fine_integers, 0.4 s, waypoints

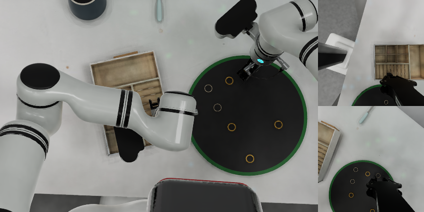R 392 -134 23, 1 0 -100, 71 -70 0, 25. L 248 70 53, 14 4 -99, 94 32 14, 1. Camera 76 50 1067, 20 2 -98, 10 -99 0
39162,-13431,2315,28965,12088,67,2452,24826,7017,5257,17750,24771,1719,107

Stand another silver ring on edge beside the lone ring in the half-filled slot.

39044,-13158,2129,29001,12105,67,2376,24844,7000,5167,17741,24781,1686,0
